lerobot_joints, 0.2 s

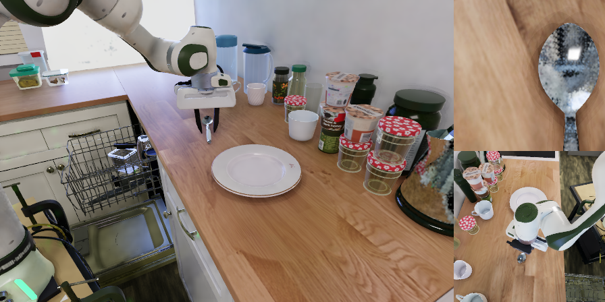R joints 1 23 4 -105 -3 129 2, 639 46 13, -2 0 -100, 77 -64 -1, 42. Camera 65 -608 445, 61 60 -52, 69 -72 -2
{"j1.pos": 0.9, "j2.pos": 22.5, "j3.pos": 3.8, "j4.pos": -105.1, "j5.pos": -3.2, "j6.pos": 129.3, "j7.pos": 2.4, "grip.pos": 50}

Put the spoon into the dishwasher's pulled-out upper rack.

{"j1.pos": 1.2, "j2.pos": 22.6, "j3.pos": 3.6, "j4.pos": -105.4, "j5.pos": -3.3, "j6.pos": 130.1, "j7.pos": 3.5, "grip.pos": 50}
